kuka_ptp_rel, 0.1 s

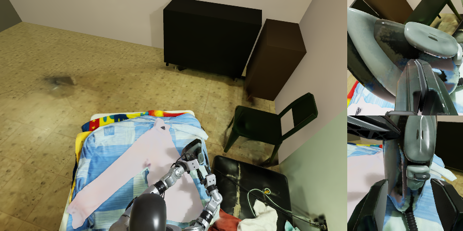R joints -25 -5 -45 12 0 -5 60, 345 -248 129, 95 32 1, 32 -95 1, 43. L joints -85 -15 -42 60 0 17 -7, 398 -206 171, 65 -69 -33, -70 -37 -61, 0. Camera -48 -45 1107, 63 -4 -78, -3 -100 3

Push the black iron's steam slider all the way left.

R: PTP_REL {A1 -0.11, A2 -0.43, A3 -0.24, A4 0.20, A5 0.24, A6 0.35, A7 0.07}
R: GRIP(43.7)
